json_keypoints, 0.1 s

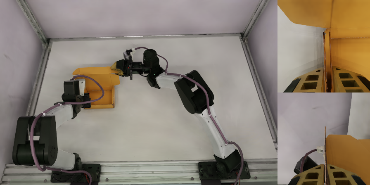R 433 154 141, -1 100 1, -2 1 -100, 1. L 341 306 34, 61 2 -79, 2 -100 -1, 6. Camera -141 21 943, 49 2 -87, -1 -100 -3
{"right": {"points": [433.8, 33.8, 139.7, 433.1, 153.6, 151.7, 432.8, 153.9, 131.1]}, "left": {"points": [267.4, 304.1, 129.0, 341.1, 293.0, 34.1, 340.7, 319.4, 34.3]}}

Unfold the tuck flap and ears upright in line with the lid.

{"right": {"points": [432.3, 33.6, 143.1, 430.3, 153.4, 155.1, 433.9, 153.7, 135.5]}, "left": {"points": [267.3, 304.1, 128.9, 341.1, 294.5, 34.0, 340.7, 317.9, 34.2]}}
